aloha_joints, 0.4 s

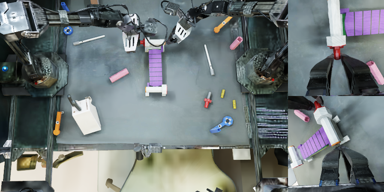R joints -34 7 35 58 36 -43, 127 -74 63, -21 59 -78, 76 -40 -51, 0. L joints 19 10 20 -8 41 25, 125 57 64, -1 -31 -95, -100 3 0, 12. Camera -291 28 1039, 18 1 -98, -1 -100 -1
[0.329, 0.182, 0.350, -0.146, 0.719, 0.437, 0.20, -0.590, 0.122, 0.603, 1.009, 0.628, -0.751, 0.00]

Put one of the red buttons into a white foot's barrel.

[0.319, 0.209, 0.311, -0.140, 0.731, 0.412, 0.00, -0.590, 0.122, 0.603, 1.009, 0.628, -0.751, 0.00]
